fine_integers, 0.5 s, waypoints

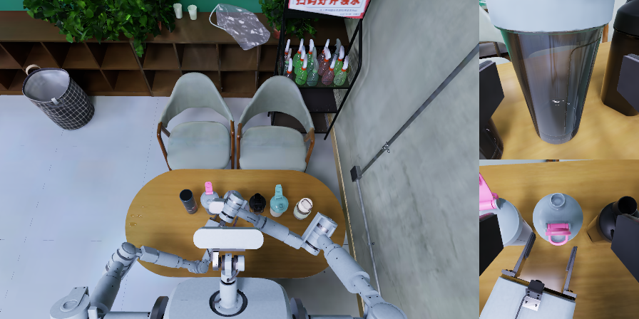R 489 16 303, 50 -3 -87, -6 -100 -1, 87. L 491 28 121, 91 -36 -21, -37 -93 1, 88. Camera 65 -22 1526, 46 0 -89, 1 -100 0
48864,1558,30325,30216,-956,8129,8714,49090,2831,12095,22361,-4178,18014,8767

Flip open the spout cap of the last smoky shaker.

48987,1241,29992,30160,-1014,8117,8776,47580,3464,14438,22358,-4139,18033,8798
